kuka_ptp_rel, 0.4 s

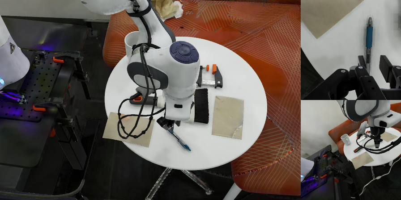R joints -14 41 2 -115 -4 156 34, 575 -115 72, -1 -1 -100, 69 72 -1, 28. Camera 557 -610 931, -7 56 -82, 99 12 0

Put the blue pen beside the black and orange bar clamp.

PTP_REL {A1 0.01, A2 0.15, A3 -0.03, A4 0.20, A5 -0.04, A6 -0.05, A7 -0.05}
GRIP(28.0)
